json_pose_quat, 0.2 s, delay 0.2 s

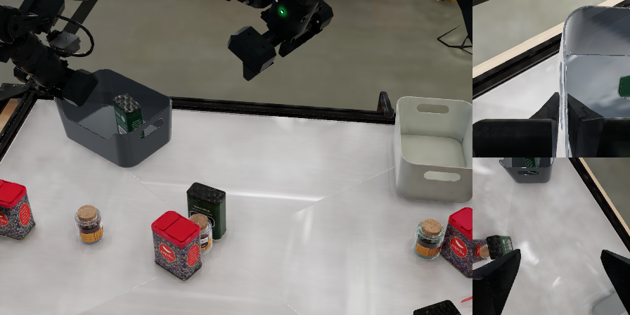R 160 -60 248, 22 31 -92, 84 -55 2, 79. L 302 309 54, 39 -32 -86, -52 -85 9, 2. Camera -747 -124 817, 76 9 -64, 12 -99 0
{"right": {"position": [0.160, -0.060, 0.248], "rotation": [0.086, -0.861, -0.469, -0.177], "gripper": 0.079}, "left": {"position": [0.302, 0.309, 0.054], "rotation": [0.110, 0.932, -0.250, 0.239], "gripper": 0.002}}

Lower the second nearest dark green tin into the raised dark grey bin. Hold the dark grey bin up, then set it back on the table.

{"right": {"rotation": [0.086, -0.861, -0.469, -0.176], "gripper": 0.080}, "left": {"position": [0.301, 0.309, 0.053], "rotation": [0.107, 0.932, -0.251, 0.239], "gripper": 0.024}}
